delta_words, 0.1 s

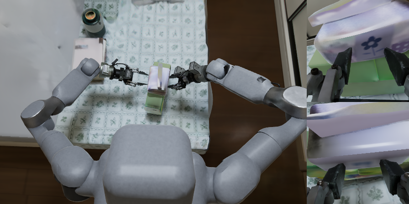R 75 1150 459, -66 74 11, 18 1 98, 51. L -36 1154 476, 94 34 -6, -15 25 -95, 47. Camera 1353, 0 96 29, 100 0 0

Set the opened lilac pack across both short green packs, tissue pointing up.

R left 3 up 3 near 3 ccw 1 tipleft 1 close 1 L right 3 up 3 near 2 cw 1 tipright 1
